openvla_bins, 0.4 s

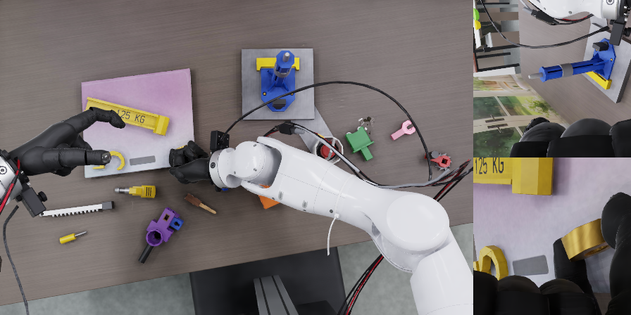R -127 -19 1131, -17 -39 90, 93 -38 1, 26, tips 11 -123 195, 13 -164 191, -3 -123 118, 10 -123 107, 23 -120 99. L -200 -9 784, 99 13 5, 4 -62 79, 74, tips -50 97 200, -42 187 201, -27 122 116, -12 121 111, 6 120 104. Camera 1167, 0 -8 -100

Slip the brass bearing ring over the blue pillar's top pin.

128 126 103 128 128 128 0 128 128 128 128 128 128 128 128 128 128 128 128 128 128 128 128 128 128 128 128 128 210 128 128 128 128 128 128 128 128 128 128 128 128 128 128 128
